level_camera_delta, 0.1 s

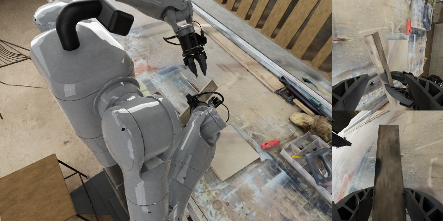R 128 729 585, 2 60 80, 62 62 -48, 42. L 143 654 692, 37 71 -60, 37 -71 -60, 55. Camera 840, 1 79 61, 100 -1 0

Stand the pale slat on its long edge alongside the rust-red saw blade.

R509495508505521506458 L500502493500500501501
